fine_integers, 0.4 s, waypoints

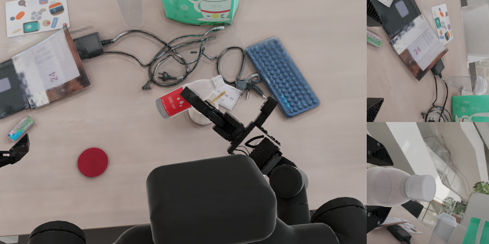R 417 -11 221, 68 71 18, 41 -17 -90, 61. L 370 444 177, 76 -31 -57, -36 -93 3, 108. Camera 19 29 1079, 35 -3 -94, -8 -100 0
41703,-1087,22067,-14475,2422,-9793,6098,36958,44351,17723,25881,-4581,13360,10800

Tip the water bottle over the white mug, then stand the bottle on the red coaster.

43060,-103,22255,-11541,4880,-7956,2011,36958,44351,17723,25881,-4581,13360,10800
